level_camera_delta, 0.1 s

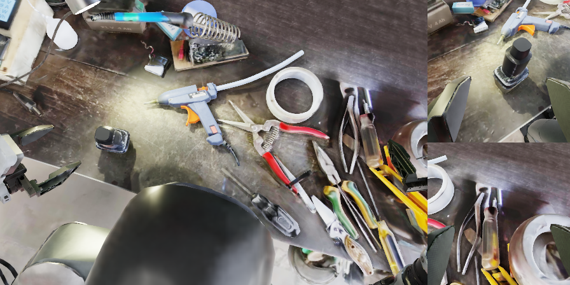R 324 525 92, -9 61 79, 100 5 8, 82. L -240 527 85, 67 50 54, 63 -1 -78, 69. Camera 653, 0 98 18, 100 0 0

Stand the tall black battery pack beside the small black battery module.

L505503492501501499499
